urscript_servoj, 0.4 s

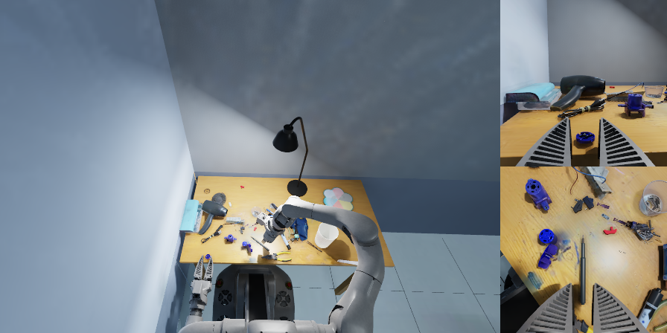R joints 22 -33 -113 -102 124 -59 -22, 474 -31 93, 12 16 -98, 80 -60 0, 25. L joints 133 -3 -11 -102 -8 -34 -17, 386 279 27, 100 -5 -3, -5 -100 0, 37. Camera -68 74 1279, 67 -1 -74, 2 -100 3
servoj([0.3868, -0.5735, -1.9797, -1.7774, 2.1603, -1.0352, -0.3907]) # right
rq_move(203) # right
servoj([2.3152, -0.0571, -0.1960, -1.7813, -0.1313, -0.5976, -0.3006]) # left
rq_move(176) # left

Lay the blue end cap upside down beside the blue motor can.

rq_move(200) # right
servoj([2.2924, -0.0572, -0.1946, -1.7613, -0.1210, -0.5920, -0.2964]) # left
rq_move(174) # left
